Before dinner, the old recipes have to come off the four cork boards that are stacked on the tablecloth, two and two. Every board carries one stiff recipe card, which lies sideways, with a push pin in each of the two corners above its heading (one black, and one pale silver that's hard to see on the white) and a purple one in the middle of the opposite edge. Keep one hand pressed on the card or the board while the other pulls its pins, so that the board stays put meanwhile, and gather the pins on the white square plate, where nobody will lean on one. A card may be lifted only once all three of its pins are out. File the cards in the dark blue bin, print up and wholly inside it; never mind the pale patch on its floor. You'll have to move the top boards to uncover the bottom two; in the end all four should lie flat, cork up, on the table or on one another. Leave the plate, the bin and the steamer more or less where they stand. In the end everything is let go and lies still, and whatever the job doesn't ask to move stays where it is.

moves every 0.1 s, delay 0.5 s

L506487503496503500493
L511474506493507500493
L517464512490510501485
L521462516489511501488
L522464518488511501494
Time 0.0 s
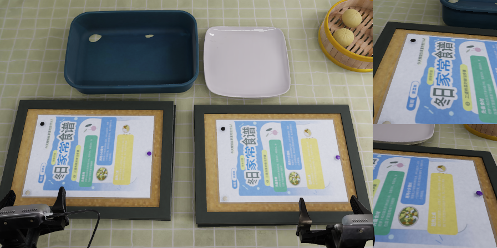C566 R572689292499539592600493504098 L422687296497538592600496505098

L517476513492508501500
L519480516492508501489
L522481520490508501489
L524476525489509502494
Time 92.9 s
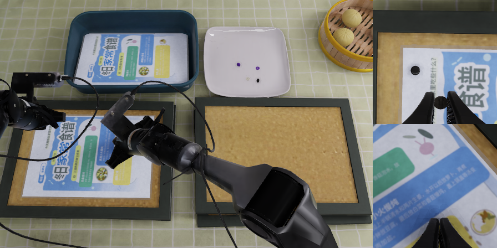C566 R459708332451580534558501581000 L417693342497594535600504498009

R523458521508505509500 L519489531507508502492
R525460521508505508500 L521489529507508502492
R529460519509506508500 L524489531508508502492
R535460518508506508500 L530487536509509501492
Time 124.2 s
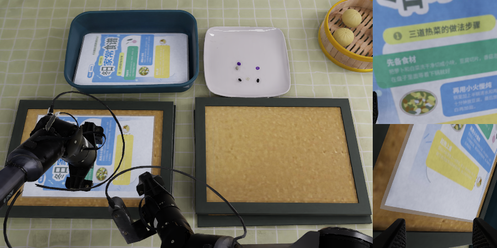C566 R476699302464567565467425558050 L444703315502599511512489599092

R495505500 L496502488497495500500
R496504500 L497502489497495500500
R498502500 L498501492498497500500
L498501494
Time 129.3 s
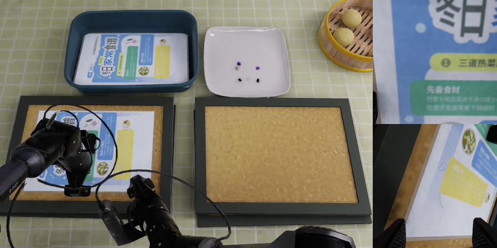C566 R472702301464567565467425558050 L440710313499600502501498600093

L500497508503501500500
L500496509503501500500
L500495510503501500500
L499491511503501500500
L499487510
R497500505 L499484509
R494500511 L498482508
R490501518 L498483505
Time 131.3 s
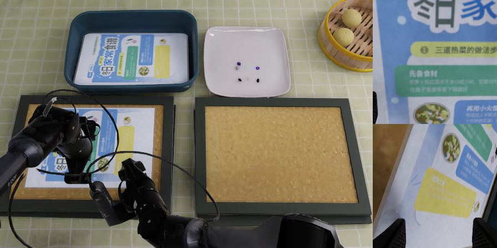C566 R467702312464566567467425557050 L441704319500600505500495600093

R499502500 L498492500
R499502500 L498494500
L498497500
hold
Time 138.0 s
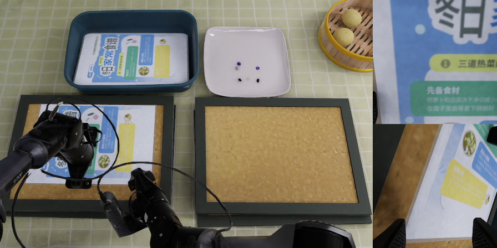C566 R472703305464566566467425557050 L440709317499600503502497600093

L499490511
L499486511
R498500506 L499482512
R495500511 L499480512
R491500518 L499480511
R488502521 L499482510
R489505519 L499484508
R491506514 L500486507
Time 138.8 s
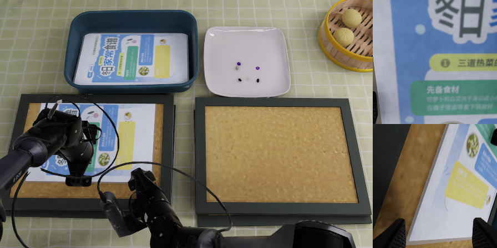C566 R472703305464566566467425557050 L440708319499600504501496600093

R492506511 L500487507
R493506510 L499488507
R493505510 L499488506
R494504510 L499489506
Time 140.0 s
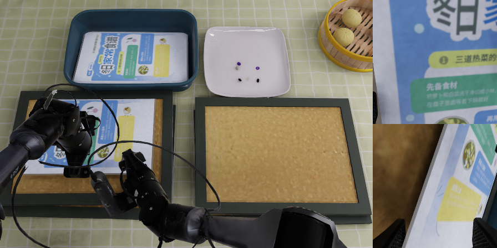C566 R467702317463565566466424556050 L440702322499600505501495600093

R498504501
R499502500
hold
hold
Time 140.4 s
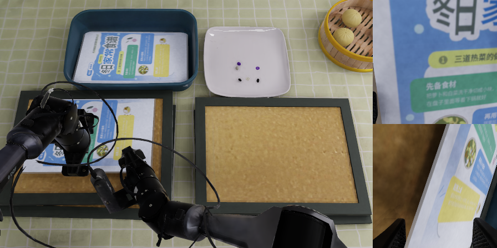C566 R467702318464565566467424556050 L440701322499600505501495600093

hold
L498495490
L496490480
L487488470501501500461
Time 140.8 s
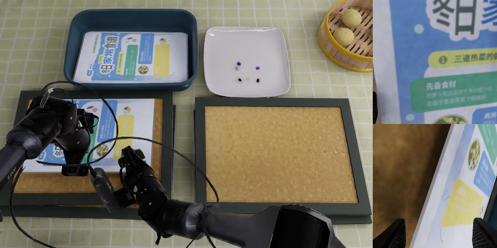C566 R466703318463566566467425557050 L440701322500600505501495600093

L479490463502502500461
L479495466501502501474
R501496500500500502491 L474499470503503501480
R501491500500501504491 L468503474506503502486
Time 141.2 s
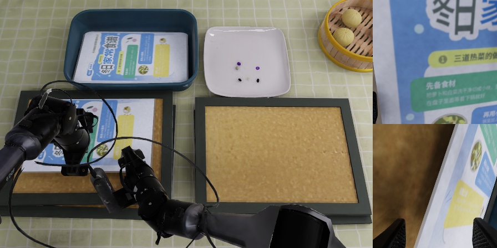C566 R466703318463566565467425557050 L440698322500600508501492600093

R502488500500501505495 L466505477507504502493
R503483501500501507486 L467506477509504504486
R504479501500502509486 L467507476510505506486
R504480501501502509493 L471508477509504506492
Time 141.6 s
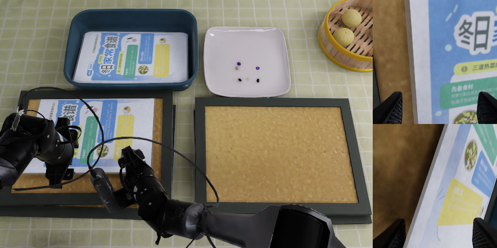C566 R466703318463566565467425557046 L432694313500599514503486599049

R503477503501502510487 L474509477509504507491
R503475504501502510487 L479510479508504507491
R502479504501502508493 L486509484505503505495
R502481505501502508492 L494507490502502502500
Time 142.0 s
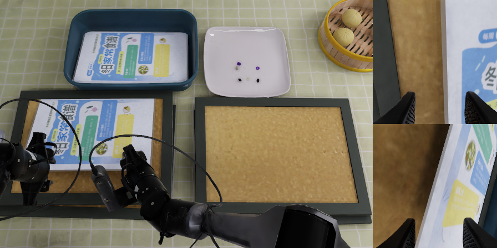C566 R466699318460564566473423558029 L420694306497597525507475597029

R502482505500502508492 L499505495
R502483506500502508500 L501505497
R502486504501501505500 L502505497
R502489503501500504495 L502506497
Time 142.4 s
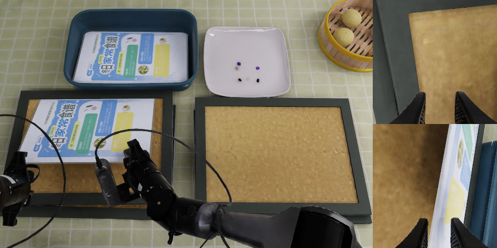C566 R467692319455559567483421558016 L412696300491593535513466593021

R502489503501500504495 L502506497
R502490504501500504500 L502504498
R501494502500500502500 L501502499
R501494502500500503500
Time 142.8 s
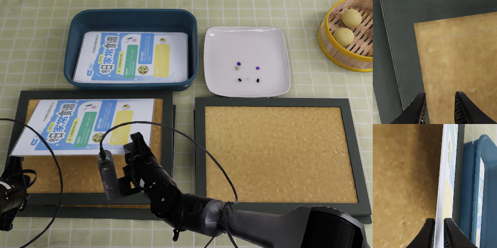C566 R466688321453555569491420559006 L411696299491593536514465593021

R500494501
R500495501
R500496500
R500496499
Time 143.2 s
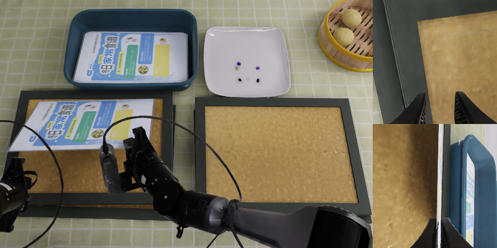C566 R467685323451552570495419558001 L411697299491593535514466593021

R500496499
R500496499
R500497499
R500498499
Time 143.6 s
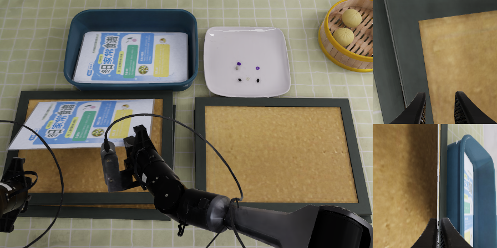C566 R467684323451552570497419558001 L411697299491593535513466593021

hold
hold
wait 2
R502491493
R502481486
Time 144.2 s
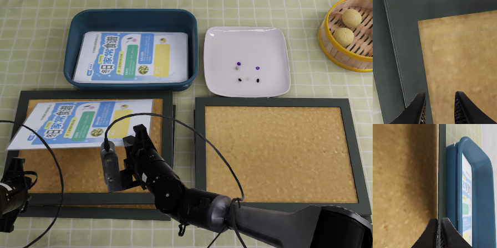C566 R467683323450551570497418558001 L411697299491593535513466593021

R505462485501502500500
R507448485502503500500
R509440490501502500500
R511440493499501499500
R508456510
R504471525498499498500
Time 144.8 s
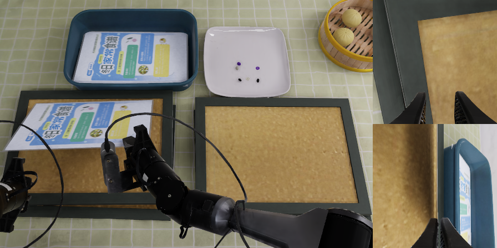C566 R467679320449551569498419559001 L411697299491593535513466593021

R501482534497499499500
R500489540
R497494541499498500500
R496495542
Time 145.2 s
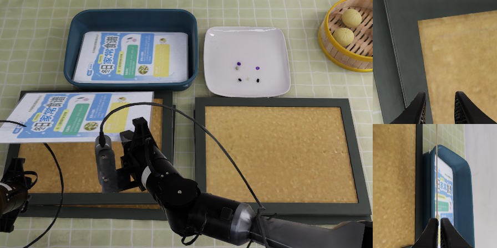C566 R469659317450550570499418558001 L411697299491593535513466593021

R497497544501497501500
R499499544501497502500
R500501545502497502500
R502503544502498501500
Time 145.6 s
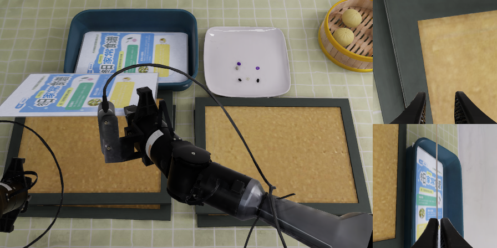C566 R472654330451553569499420560001 L411697299491593535513466593021

R504505544503499501500
R505506543503499501500
R507508543
R508510542503499501500
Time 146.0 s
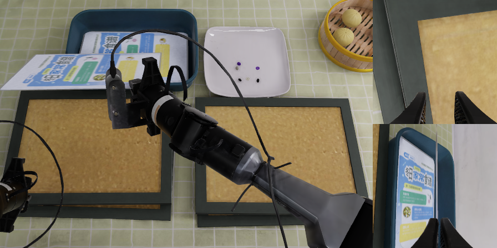C566 R473654345450552569499420560001 L411697299491593535513466593021

R509512542
R511513540503501501500
R512512537503501500500
R510510531
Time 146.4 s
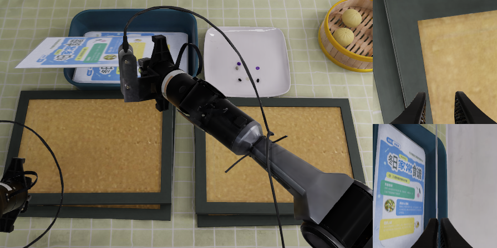C566 R477657358450552570499419559001 L411697299491593535513466593021

R508507526
R504504519502500502500
R503503516502501502500
R502502514503501502500
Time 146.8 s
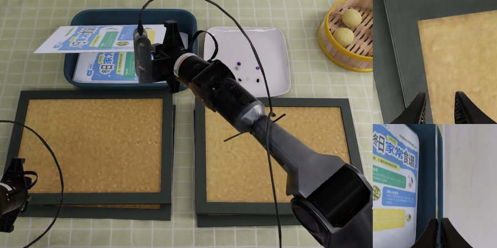C566 R483663371451551571499419558001 L411697299491593535513466593021

R502501513503501501500
R503501513
R503501512
R502500511
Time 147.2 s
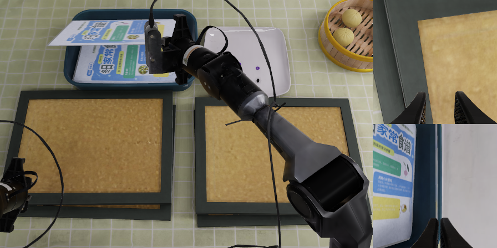C566 R486666377452552571499419558001 L411697299491593535513466593021

R502500511
R501500510
R500499508
R499498506
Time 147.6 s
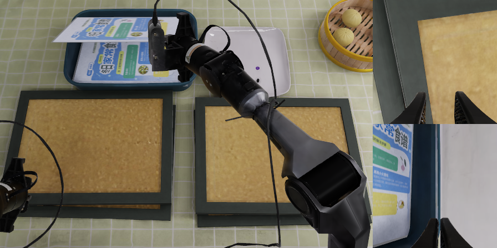C566 R488668379453551572499418558001 L411697299491593535513466593021

R498497505
R498496505
R498497505
R498497505
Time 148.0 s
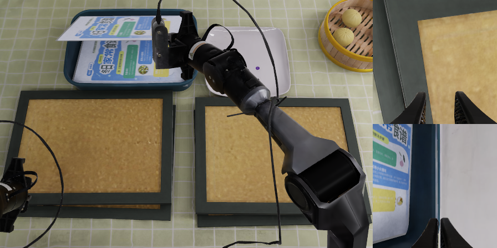C566 R489669381453551572499418557001 L411697299491593535513466593021

R498498503
R499499502
hold
hold
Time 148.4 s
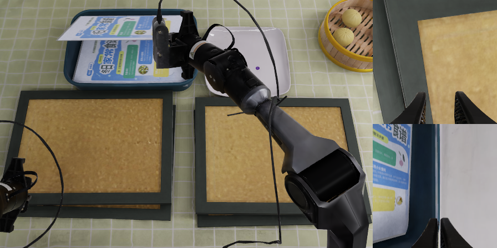C566 R489669382453551572499418557001 L411697299491593535513466593021

hold
hold
R498509501
R496518502
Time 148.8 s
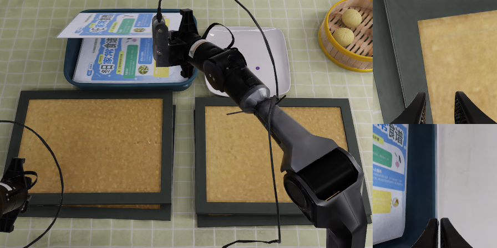C566 R489668382452549573500417556001 L411697299491593535513466593021

R497527502498500499500
R498534501496500499500
R499535500496500498500
R500532500496500499500
R500529500496500499500
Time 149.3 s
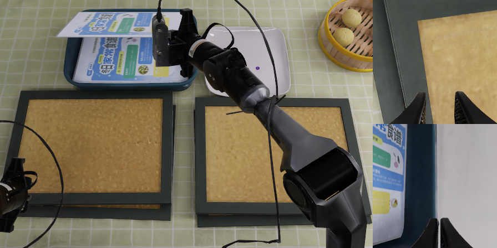C566 R488669383452548573501417555001 L411697299491593535513466593021

R501527499497500499500
R501520499
R501513498
R501510497498500499514
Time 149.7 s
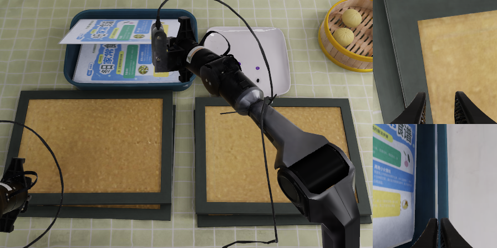C566 R487678384452551572500418558001 L411697299491593535513466593021

R502509496497500499510
R502513494497500498511
R501518493496500498500
R501521491496499497510
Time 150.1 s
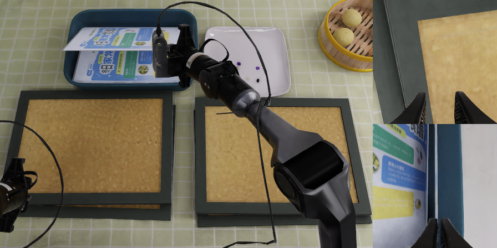C566 R487684384452552571500419559001 L411697299491593535513466593021

R501522490496499497508
R501524489496499497512
R501525489496499497508
R500520483496499498500
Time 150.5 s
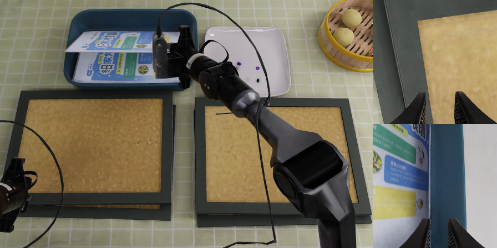C566 R488685384453553570500420560015 L411697299491593535513466593021

R499514477496498498500
R498508472496498498500
R498499471498497499500
R498495475
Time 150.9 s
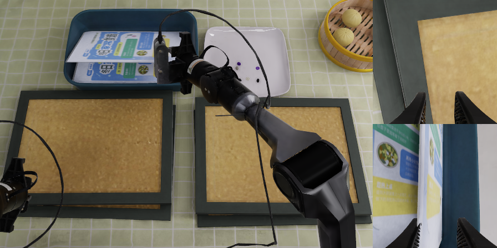C566 R489690382454556569498422562029 L411697299491593535513466593021

R499488475
R499483474499498500500
R499486479
R499492486
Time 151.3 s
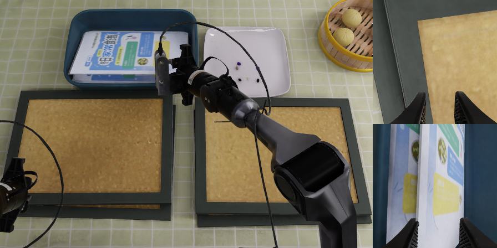C566 R489695375454560566496425566029 L411697299491593535513466593021

R500501490
R501506492498499498500
R501505492
R500504492
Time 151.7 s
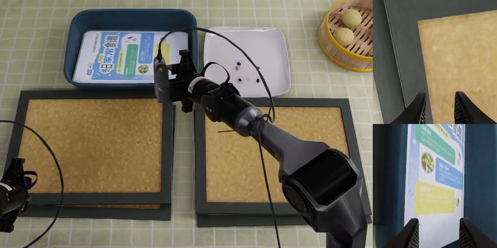C566 R488689370452558566497423564029 L411697299491593535513466593021

R500503494
R500502496
R500501498
hold
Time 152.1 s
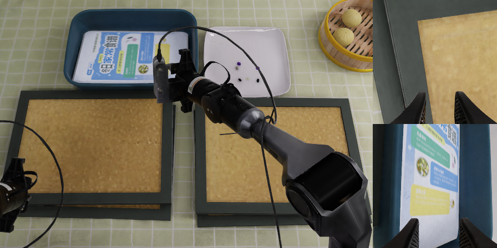C566 R488689369452558566497424565029 L411697299491593535513466593021

hold
hold
hold
R513498500496504502500
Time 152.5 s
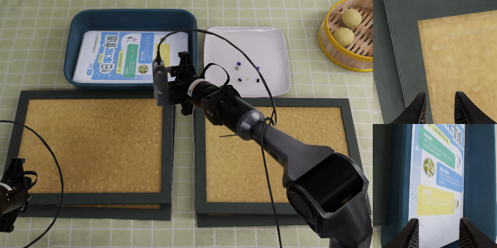C566 R488689367452559565496424565029 L411697299491593535513466593021

R526496500492508503500
R538494500489513505500
R546494501486516506500
R536496501489514505500
R536498498489513504500
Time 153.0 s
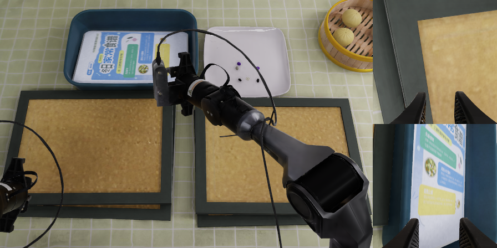C566 R489689367452560565495425566029 L411697299491593535513466593021

R539498496488515504500
R532499496491512503500
R536499496490513504500
R539499494489514504500
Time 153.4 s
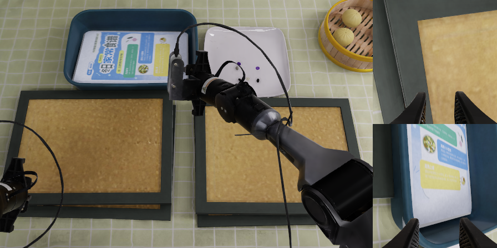C566 R500686366458565564510434574029 L411697299491593535513466593021

R532500495491512503500
R533500493490514504500 L498499505498506502500
R536500490489516505500 L496497510496512504500
R529501492492512503500 L496495510497511504500
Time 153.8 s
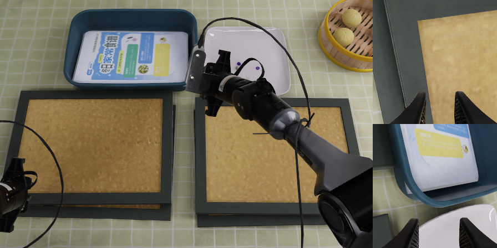C566 R510685364464570562522442578029 L411697299491593535513466593021

R533501490491514503500 L494495511495514505505
R537502488490515504500 L493496512493516505505
R529502490492512503500 L494497510494514505500
R531502488491514503500 L493497511494515505500
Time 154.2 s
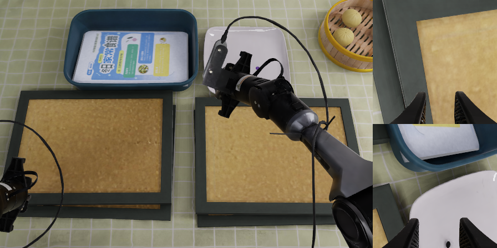C566 R520684360469575559537452580029 L411696300492593535519467593021

R534503485490516504500 L491498512493517505500
R526503487492513503500 L492497510495514504500
R530503486491514503500 L491498511495516504507
R532503483490516503500 L491499512494518504507
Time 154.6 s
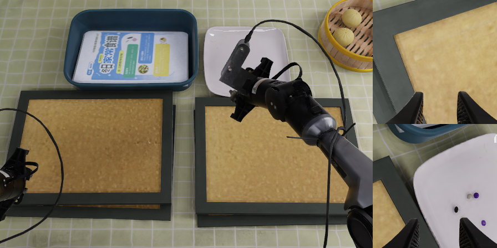C566 R531684356475579556550461577029 L410695304492595531535473590025

R537504477488519504500 L489500516492522505508
R540505475488521504500 L489500517492523505500
R539506473488521504500 L489501517492523504506
R537506472488521504500 L488503517492524504500
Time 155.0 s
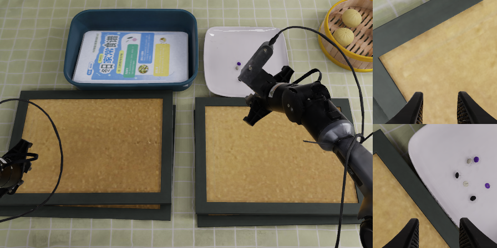C566 R539684352480583552563470572029 L408695308493596527549480585027

R535506471488521503500 L488504516492524503505
R534507470488521503500 L488505516493524503500
R532507469488522503500 L487506516493523502505
R531507468488522503500 L488506517493523502500
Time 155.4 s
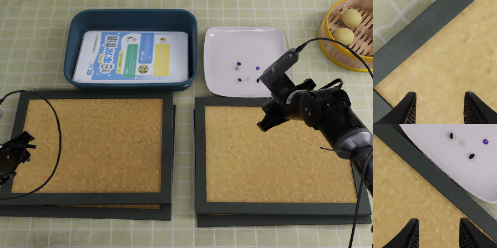C566 R550684343486588546578481559029 L404695314494597522569489571036

R530507467488522502500 L488508516493524501506
R528506467488521502500 L488508515494523501505
R520505476492515501500 L491506509495516500500
R517505478493513501500 L493505508496514500500
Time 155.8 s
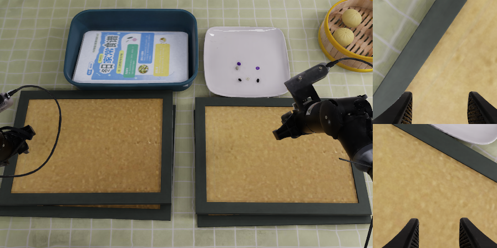C566 R560685333492593537591491541029 L401697320495599516586496550042

R515505480493512501500 L494505507496513499500
R515505480493513501500 L494506508496513499500
R512504484494510501500 L495504506497510499500
R510504486495508500500 L496503504497508499506
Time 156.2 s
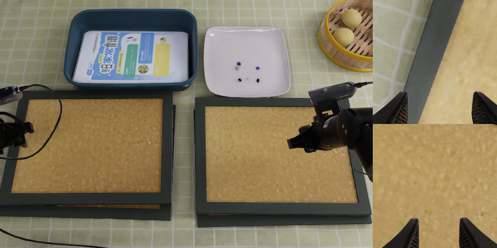C566 R568686323497596527598498520029 L397700326496599511596501527047

R509503488496507500500 L497502503498507499506
R508503489496507500500 L497503503498506499500
R507503489496506500500 L497502503498505499500
R507503490496506500500 L498502503498505499500
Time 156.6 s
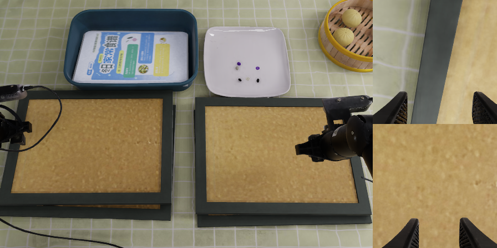C566 R571687317498597522600500508029 L395702329497600508599501514048

R507503490496505500500 L498502502498505499500
R507503490496505500500 L498502502498505499500
R505503493497504500500 L498501501499503499500
R504503495498502500500
